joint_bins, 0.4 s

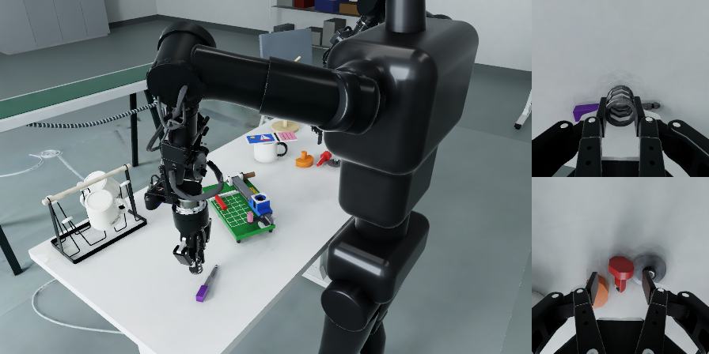R joints 94 -37 -59 77 -126 -2 32, 320 -362 65, 0 7 -100, -100 -1 0, 58. L joints -97 39 60 -93 12 -16 19, 282 329 52, -1 1 -100, 29 -96 -1, 30. Camera -257 801 704, 50 -69 -52, -81 -59 0

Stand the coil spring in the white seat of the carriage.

128 128 128 128 128 128 128 170 101 110 116 103 123 126 146 0
